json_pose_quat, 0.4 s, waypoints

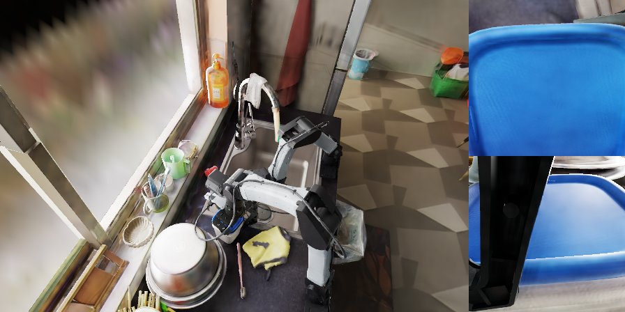R 333 139 51, 37 92 -12, 93 -38 0, 90. L 328 174 107, 9 -3 -100, -35 -94 0, 98. Camera 184 642 982, 19 -65 -74, -96 -28 0
{"right": {"position": [0.333, 0.139, 0.051], "rotation": [0.371, -0.621, -0.417, -0.551], "gripper": 0.090}, "left": {"position": [0.328, 0.174, 0.107], "rotation": [0.009, 0.983, -0.175, 0.047], "gripper": 0.098}}

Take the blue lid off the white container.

{"right": {"position": [0.333, 0.139, 0.049], "rotation": [0.366, -0.630, -0.417, -0.544], "gripper": 0.049}, "left": {"position": [0.345, 0.171, 0.108], "rotation": [0.010, 0.984, -0.171, 0.047]}}
